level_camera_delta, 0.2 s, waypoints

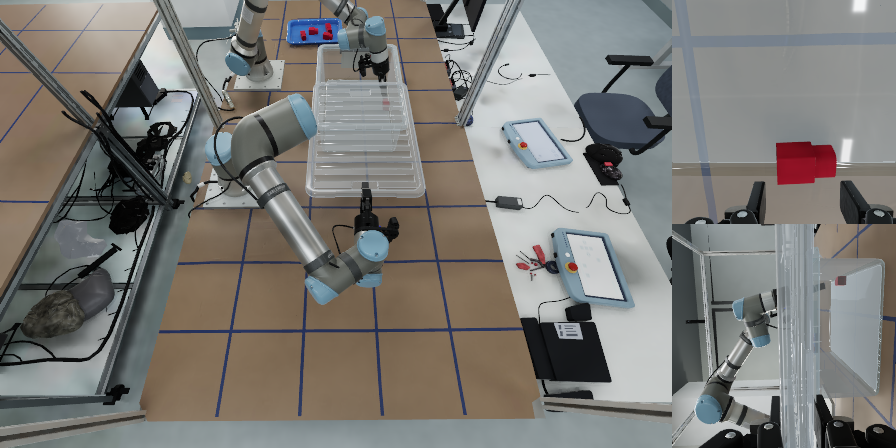R 85 776 563, 1 0 100, 0 100 0, 23. L 219 915 1221, 24 97 -1, 0 1 100, 55. Camera 1007, -1 87 48, 100 1 0

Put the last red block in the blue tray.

R500500500500500500477 L513543507500499500518
